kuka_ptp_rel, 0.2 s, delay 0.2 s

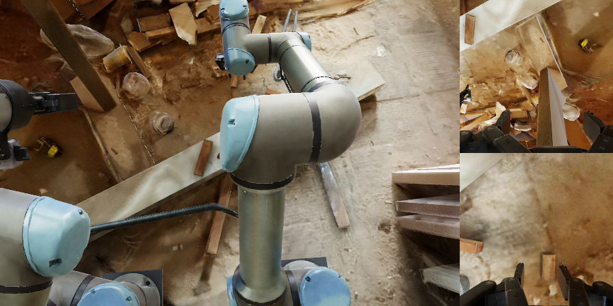R joints 91 -49 84 -125 -95 13, 694 -109 81, -1 -8 -100, 20 98 -8, 43. L joints 73 -126 111 -104 -82 -15, 381 293 512, 50 0 -87, -1 100 0, 87. Camera 75 -1 1067, 32 -6 -95, -7 -100 4

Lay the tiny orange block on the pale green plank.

R: PTP_REL {A1 -0.12, A2 -0.34, A3 0.49, A4 -0.20, A5 0.00, A6 -0.12}
R: GRIP(42.9)
